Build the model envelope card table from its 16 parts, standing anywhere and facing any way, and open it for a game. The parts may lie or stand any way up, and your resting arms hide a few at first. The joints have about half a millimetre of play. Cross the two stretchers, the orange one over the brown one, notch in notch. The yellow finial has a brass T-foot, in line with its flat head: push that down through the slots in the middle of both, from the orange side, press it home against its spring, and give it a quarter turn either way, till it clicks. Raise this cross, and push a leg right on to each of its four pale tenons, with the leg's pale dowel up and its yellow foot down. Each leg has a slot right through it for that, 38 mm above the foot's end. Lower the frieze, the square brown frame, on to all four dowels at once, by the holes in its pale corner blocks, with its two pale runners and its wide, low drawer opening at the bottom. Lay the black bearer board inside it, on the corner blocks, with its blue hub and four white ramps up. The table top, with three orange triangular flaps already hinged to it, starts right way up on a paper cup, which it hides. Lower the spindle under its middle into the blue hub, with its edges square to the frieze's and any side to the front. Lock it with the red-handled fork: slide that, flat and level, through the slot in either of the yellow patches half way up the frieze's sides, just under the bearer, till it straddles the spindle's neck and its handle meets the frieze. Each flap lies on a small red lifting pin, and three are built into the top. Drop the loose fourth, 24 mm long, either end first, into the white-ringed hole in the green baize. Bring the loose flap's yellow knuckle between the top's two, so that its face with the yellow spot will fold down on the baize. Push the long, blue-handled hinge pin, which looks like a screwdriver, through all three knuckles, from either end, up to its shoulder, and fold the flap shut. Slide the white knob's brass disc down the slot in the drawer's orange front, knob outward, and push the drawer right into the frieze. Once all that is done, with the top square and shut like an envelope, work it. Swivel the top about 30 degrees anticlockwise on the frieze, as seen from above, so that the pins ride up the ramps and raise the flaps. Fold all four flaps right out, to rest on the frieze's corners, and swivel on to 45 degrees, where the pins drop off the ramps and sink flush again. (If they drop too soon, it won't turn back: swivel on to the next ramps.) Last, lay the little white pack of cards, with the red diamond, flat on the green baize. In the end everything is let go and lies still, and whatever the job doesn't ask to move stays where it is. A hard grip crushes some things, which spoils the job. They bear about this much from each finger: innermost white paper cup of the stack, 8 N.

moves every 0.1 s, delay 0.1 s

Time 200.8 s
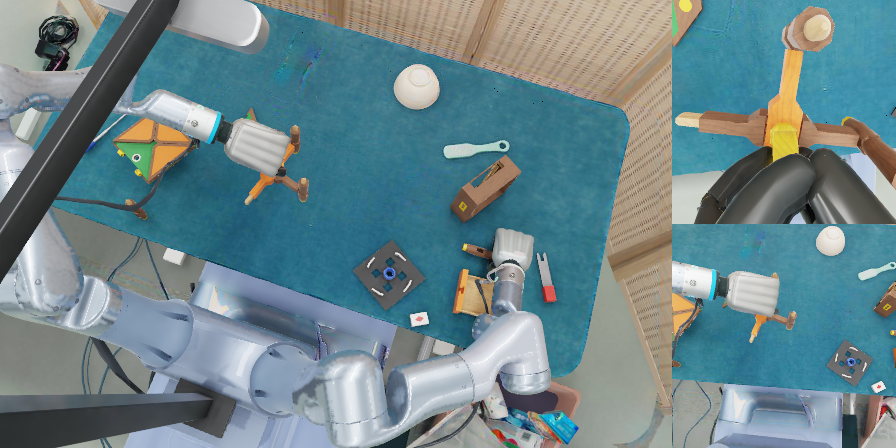C573 R592800323467594511531500595016e567694258 L473746358503600502590498456015e392653341

R499485502502498497490 L520509508500497499490
R495481502502496495490 L526511513501496500490
R494477502503496495490 L532514514501495500490
R497484501502498497490 L521509509500497499490
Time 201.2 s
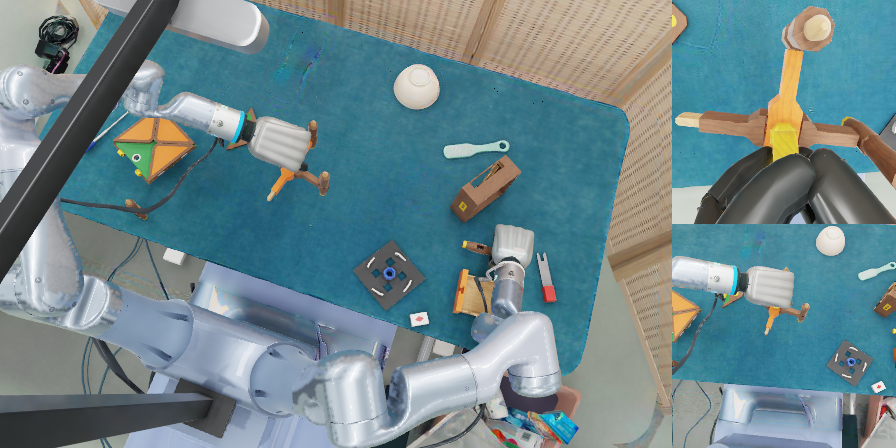C573 R590793324471595512527496596016e568690257 L482751362504600503592498461015e397659343

R493488500503497495490 L520510509500497499490
R488488500504494492490 L526512513500496499490
R484487500505494492490 L532514514500496499490
R491492499503496495490 L521509508
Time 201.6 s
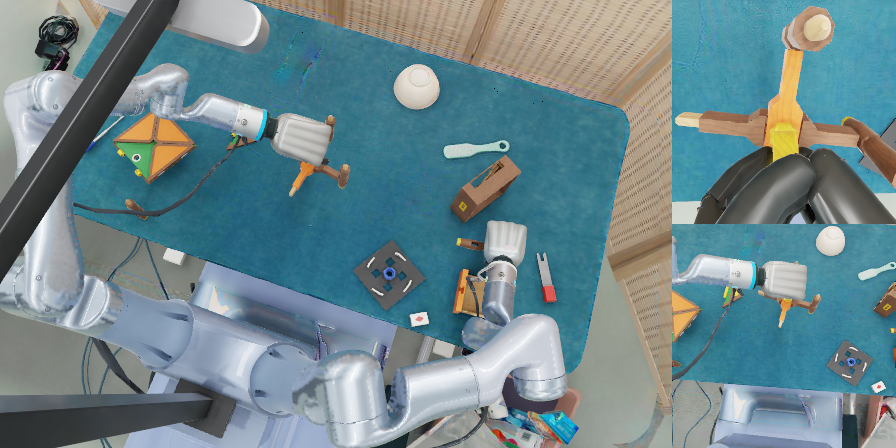C573 R585788325480597515518489598016e569688256 L491755367505600503594497465015e404665345

R490493499503496495490 L521509508501497500490
R487491499504495491490 L527512513501496500490
R481491500505494491490 L532514514500495499490
R487495499503496496490 L521509507
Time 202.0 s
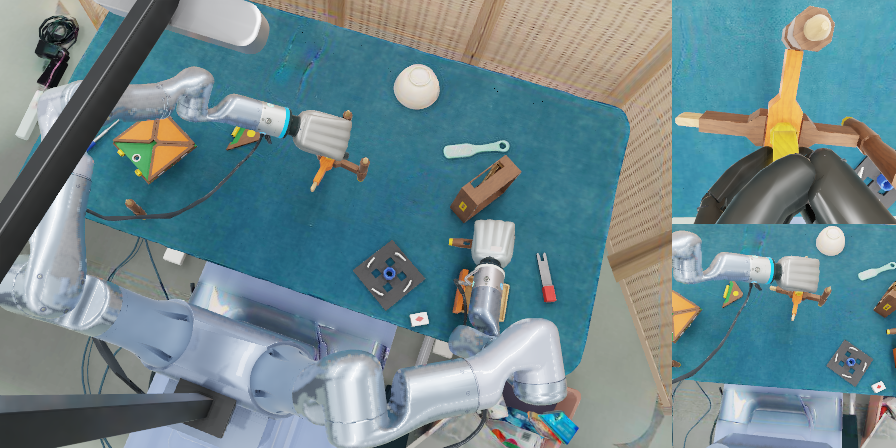C573 R580785326489598519510482598016e569689255 L501760372505600505595497470015e412672345

R485495499503495495490 L520510508501497500490
R481492500504494491490 L527512513501495499490
R478493501504494492490 L526513511501496499490
R475492501505492491490 L514507504
